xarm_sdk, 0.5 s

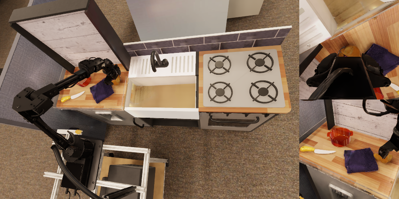R 333 -104 48, 10 15 -98, -88 47 -2, 51. Camera -1 -501 700, 31 30 -90, 10 -96 -28
arm.set_servo_cartesian([333.0, -103.8, 48.1, -178.7, 10.2, -117.9])
arm.set_gripper_position(842)

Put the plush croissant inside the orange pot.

arm.set_servo_cartesian([327.6, -102.8, 17.7, -179.7, 9.9, -118.1])
arm.set_gripper_position(147)
